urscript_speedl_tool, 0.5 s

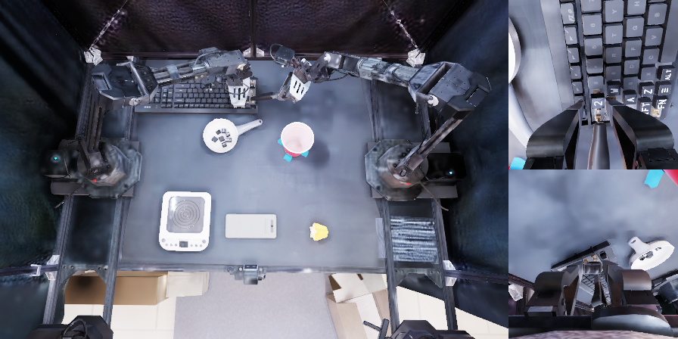R 80 910 487, -57 82 -2, -35 -26 -90, 23. L -50 959 496, -2 100 0, 2 0 100, 21. Camera 1004, -1 97 25, 100 1 0

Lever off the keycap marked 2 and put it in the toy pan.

speedl(in_tool([0.000, -0.003, -0.001, 0.00, 0.00, 0.00]), a=5) # right
rq_move(255) # right
speedl(in_tool([0.001, 0.002, 0.007, 0.00, 0.00, 0.00]), a=5) # left
rq_move(163) # left
